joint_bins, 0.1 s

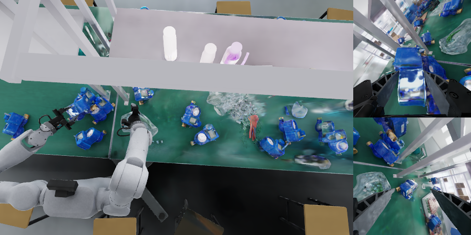R joints 68 -72 -98 -128 75 -21 -17, 456 -167 309, 71 39 -59, 69 -19 70, 83. L joints -2 -1 21 -129 -36 17 -4, 442 187 261, 75 -44 -49, -66 -43 -62, 56. Camera 196 -445 1433, 20 1 -98, 6 -100 0

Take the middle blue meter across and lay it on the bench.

123 130 128 128 135 133 118 255 128 139 128 129 132 130 126 46
